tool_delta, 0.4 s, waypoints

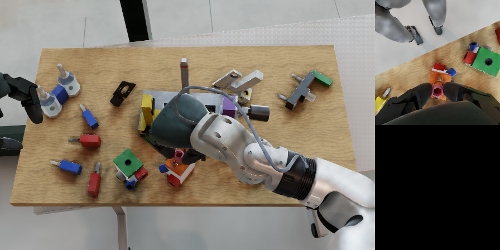R -34 637 273, -6 98 -20, -91 3 41, 13, tips -25 69 122, -23 89 119, -53 37 50. L -256 555 282, 58 74 -35, 38 13 92, 41, tips 20 56 120, 22 104 118, 49 35 46. Camera 803, -3 89 46, 100 3 0

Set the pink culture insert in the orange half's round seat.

R499502500499500500487i500500500 L500500500500500500505t500500500i500500500
